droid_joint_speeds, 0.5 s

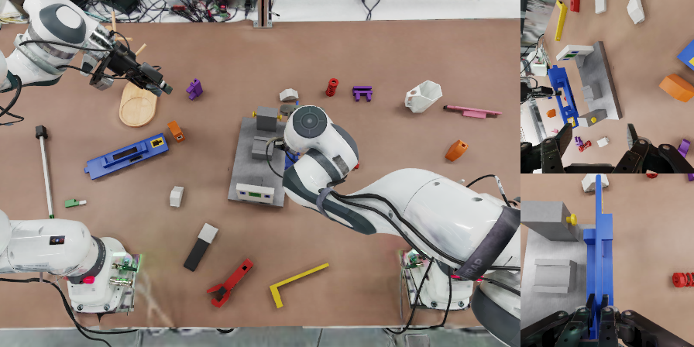R joints -43 -31 102 -134 27 145 48, 316 -84 154, 27 -1 -96, -9 -100 -1, 9. L joints 2 0 -10 -127 -46 110 -138, 453 303 269, -24 -65 -72, 35 63 -69, 70. Camera -86 22 1039, 34 0 -94, -1 -100 0

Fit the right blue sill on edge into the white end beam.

[-0.07, -0.06, 0.09, 0.04, 0.06, 0.03, -0.02, 1.00, 0.00, 0.00, 0.00, -0.01, 0.00, 0.00, 0.01, 0.18]
